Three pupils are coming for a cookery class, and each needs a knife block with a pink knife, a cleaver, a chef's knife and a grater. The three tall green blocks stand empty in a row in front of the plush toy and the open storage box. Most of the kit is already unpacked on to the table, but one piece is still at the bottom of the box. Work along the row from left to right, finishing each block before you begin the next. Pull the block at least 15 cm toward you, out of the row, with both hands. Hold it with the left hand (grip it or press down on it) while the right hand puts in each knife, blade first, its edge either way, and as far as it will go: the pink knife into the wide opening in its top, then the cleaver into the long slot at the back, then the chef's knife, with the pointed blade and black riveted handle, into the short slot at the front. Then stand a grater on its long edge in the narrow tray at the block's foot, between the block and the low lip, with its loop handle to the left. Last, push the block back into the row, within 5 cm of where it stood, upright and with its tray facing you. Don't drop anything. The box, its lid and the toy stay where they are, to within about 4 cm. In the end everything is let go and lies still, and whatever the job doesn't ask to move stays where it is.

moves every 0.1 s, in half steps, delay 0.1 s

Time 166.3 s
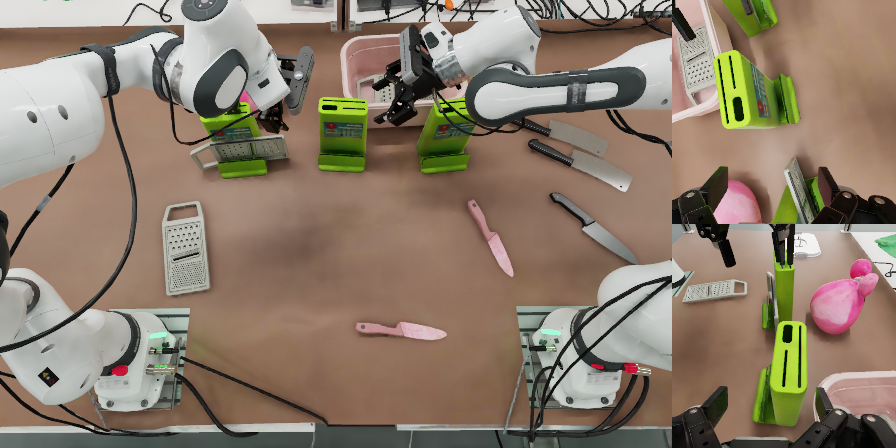C571 R518701390428570499500500600085e659623328 L474692382524596514477520405083e393592280

R515510524500512496500 L564512561472486485500
R517508526501512496500 L562518559474486485500
R519508526501512496500 L563522551474486485500
R517506522501510496500 L562526543476486485500
R512504513501506496500 L557532535478490487500
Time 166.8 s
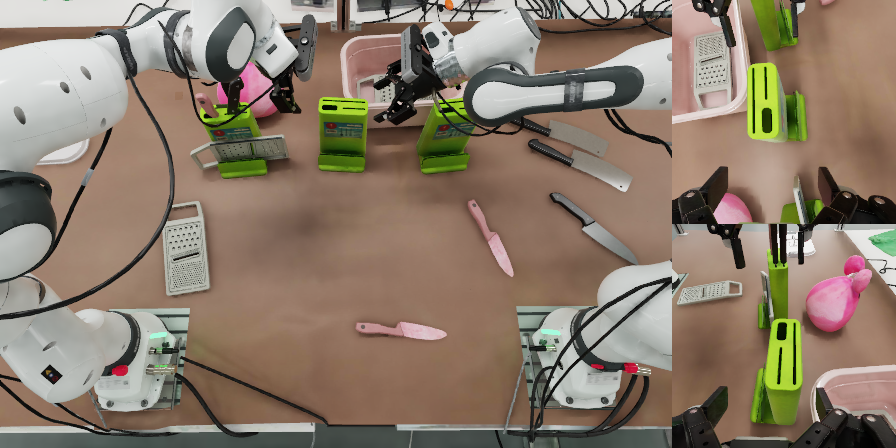C571 R519702392428570502504501600085e658622327 L479692390531595505490509401083e399596288

R507500505 L554534526480492488500
L551534518483494492500
L550534514485496492500
L546528510487496494500
L543530509489498493500
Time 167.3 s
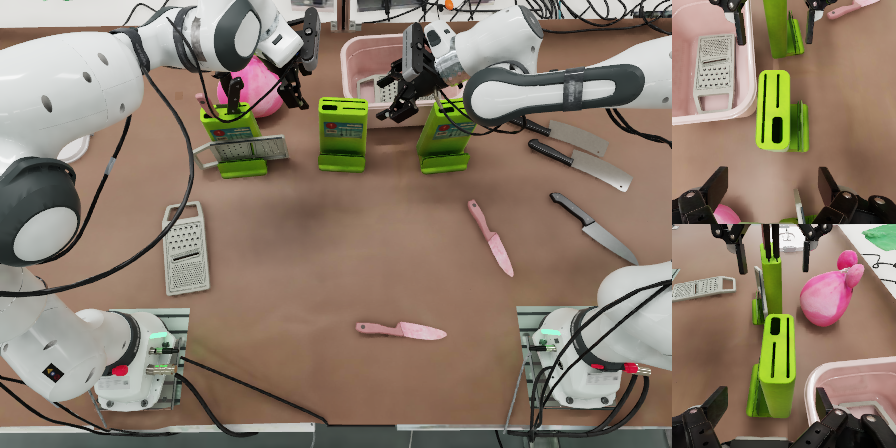C571 R521702393430571504506500600085e656619326 L482695393534594502495504400083e401599293

L541532507489498495500
L539532507491500495500
R496500500 L537528507491500495500
R496500500 L537524507491500495500
R496500500 L535520510493500495500
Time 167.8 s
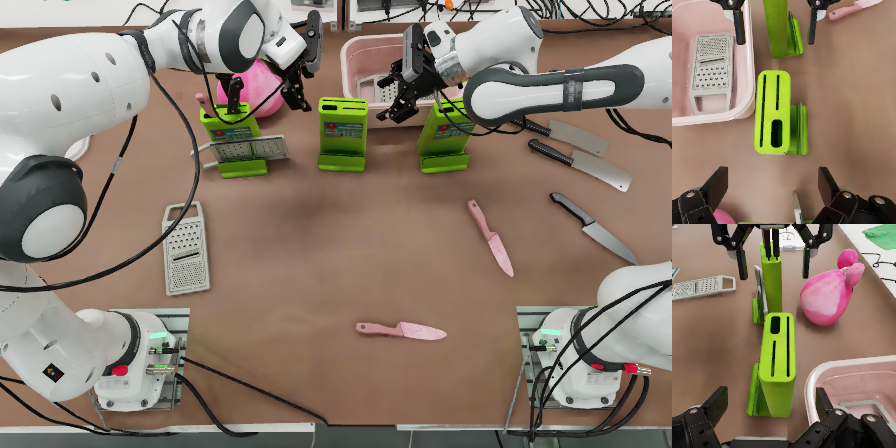C571 R521702393430571504506500600085e656619326 L483697393534594501495503400083e402600294

R496500500 L535520508493500495500
R496500500 L535520508493500495500
R496500500 L529520508494500497500
R496500500 L521514509
R496498500 L513506508
